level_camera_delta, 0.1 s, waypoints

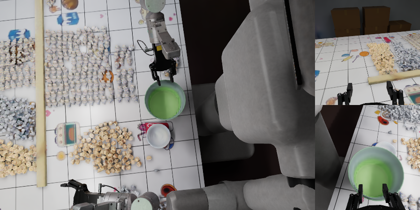R 26 748 231, 17 65 -74, -95 -9 -30, 40. L -279 711 -156, -97 23 2, 2 0 100, 70. Camera 898, 0 98 18, 100 0 0

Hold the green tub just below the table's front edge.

R552504487502473502495
